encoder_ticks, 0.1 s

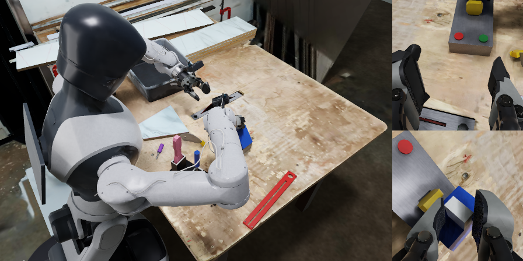R joints 24 -55 -23 -102 -18 11 40, 547 -47 142, 64 35 -68, 76 -45 47, 27. L joints 145 48 -112 -81 13 -39 44, 512 171 160, 30 -90 -31, -95 -31 0, 61. Camera -51 -719 1037, 35 59 -73, 86 -51 0
2318,1423,1788,892,1848,2175,2501,27,3698,2599,778,1129,2196,1601,2553,61

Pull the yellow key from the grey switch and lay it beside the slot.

2302,1482,1803,887,1872,2141,2443,20,3720,2651,754,1133,2159,1615,2533,60
